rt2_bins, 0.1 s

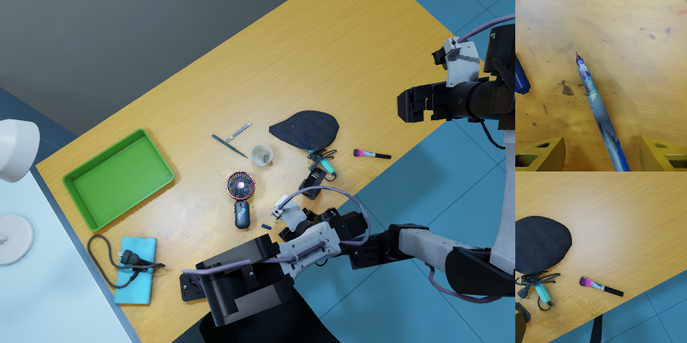R 275 -274 314, 49 0 -87, 0 -100 -1, 94. L 104 11 21, 31 23 -92, 56 -83 -2, 41. Camera 48 107 868, 25 -4 -97, -18 -98 -1

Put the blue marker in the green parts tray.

0 128 128 128 128 128 128 0 129 127 126 128 128 128 144
